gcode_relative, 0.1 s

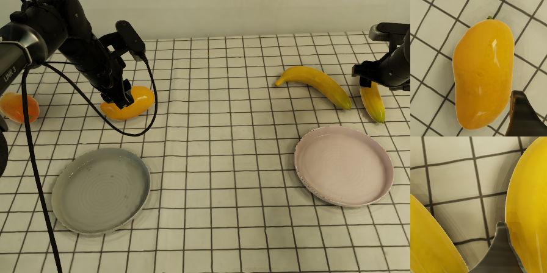R 582 -329 48, 50 -8 -86, -17 -99 -1, 56. L 510 210 105, 28 -19 -94, -85 -50 -16, 28. Camera 23 31 579, 62 3 -78, 0 -100 -4

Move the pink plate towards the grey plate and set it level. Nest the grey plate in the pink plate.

T1 G91 G1 X-11.6 Y-2.7 Z3.6 A0.9 B1.6 C-0.1 S56.4
T2 G91 G1 X-12.9 Y-6.5 Z-0.4 A1.0 B1.1 C1.2 S24.1
